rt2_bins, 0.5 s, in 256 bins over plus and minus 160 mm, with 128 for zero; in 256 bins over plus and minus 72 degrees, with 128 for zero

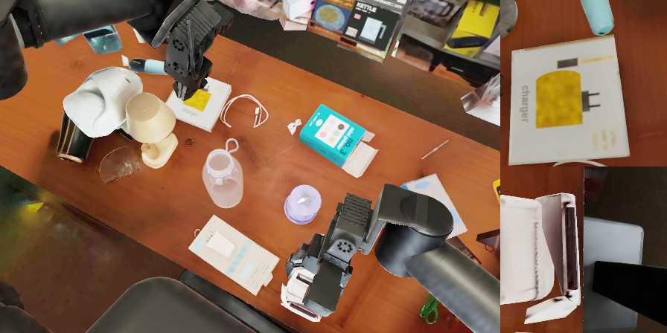R 249 -83 33, -45 -4 -89, -8 100 0, 76. L 450 362 108, -12 24 -96, 2 -97 -24, 4. Camera 169 12 763, 30 18 -94, 53 -85 0

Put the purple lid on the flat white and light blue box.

0 129 129 122 128 128 127 16 128 128 128 128 128 128 248
